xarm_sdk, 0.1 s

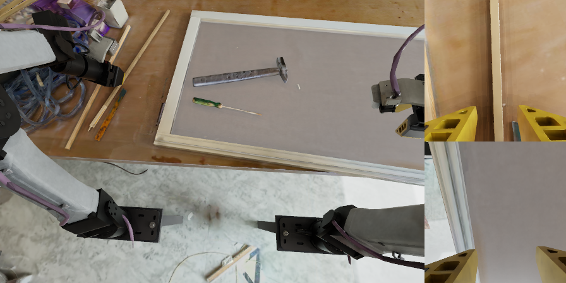R 247 -388 141, -1 1 -100, 100 -10 -1, 47. L 428 344 39, 47 -17 -87, -33 -94 1, 33. Camera 27 -8 545, 35 6 -93, 5 -100 -4
right.set_servo_cartesian([247.2, -387.6, 141.0, -179.3, -0.3, 84.5])
right.set_gripper_position(425)
left.set_servo_cartesian([428.1, 344.5, 39.1, 179.4, -29.9, -18.9])
left.set_gripper_position(295)

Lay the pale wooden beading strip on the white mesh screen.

right.set_servo_cartesian([247.1, -387.7, 140.9, -179.2, -0.2, 84.5])
right.set_gripper_position(431)
left.set_servo_cartesian([428.2, 342.2, 20.4, 179.3, -29.1, -18.2])
left.set_gripper_position(302)
